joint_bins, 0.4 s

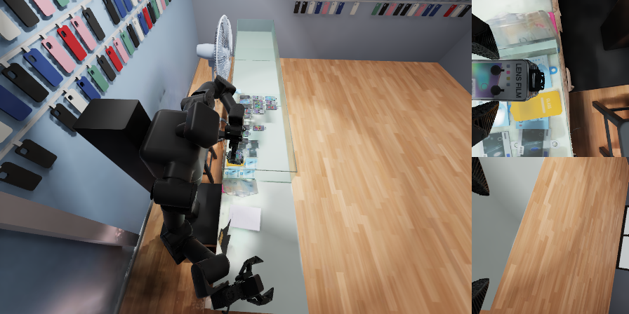R joints 8 -11 -45 -131 27 50 87, 374 -447 320, 75 29 -60, 38 -93 2, 95. L joints -21 71 -46 -144 -34 -33 -89, 189 198 239, 0 0 -100, 15 99 0, 54. Camera 224 -425 1208, -2 53 -85, 100 5 0

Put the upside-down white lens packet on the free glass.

128 128 128 128 128 128 128 255 124 131 131 123 138 130 124 128
